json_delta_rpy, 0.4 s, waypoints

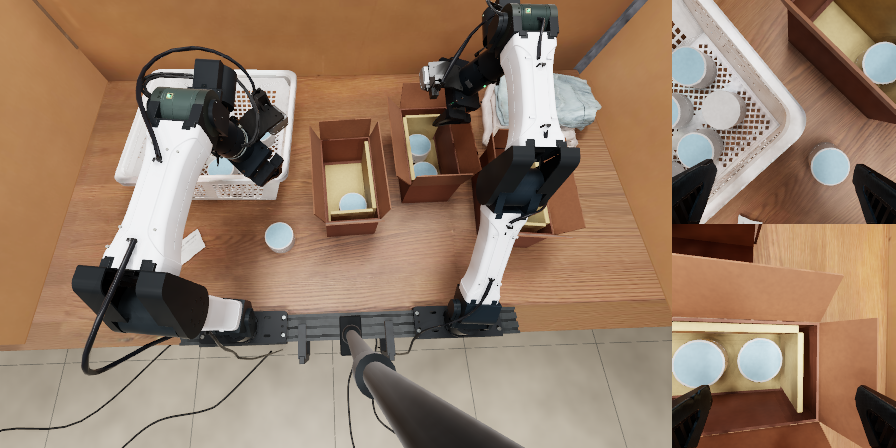R 469 -209 206, 19 40 -90, 98 3 22, 90. L 322 178 226, 27 -23 -94, -70 -71 -3, 90. Camera -27 33 790, 34 -1 -94, -3 -100 0

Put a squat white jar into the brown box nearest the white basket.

{"right": {"position": {"x": 0.0, "y": 0.0, "z": -0.1}, "rotation": {"roll": 0.0, "pitch": 0.1, "yaw": 0.0}}, "left": {"position": {"x": 169.0, "y": 43.5, "z": -18.7}, "rotation": {"roll": -2.7, "pitch": -2.4, "yaw": 27.9}, "grip": 1.00}}
